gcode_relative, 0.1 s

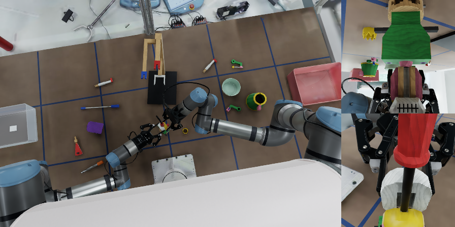R 309 3 131, -31 65 -70, 90 44 0, 46. L 294 34 186, 43 -87 -26, 90 44 -1, 45. Camera 155 -8 1347, 18 -3 -98, -18 -98 -1

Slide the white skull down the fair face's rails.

T1 G91 G1 X0.0 Y0.0 Z0.0 A0.0 B0.0 C0.0 S6.5
T2 G91 G1 X0.0 Y0.0 Z-0.3 A0.0 B0.0 C0.0 S5.2
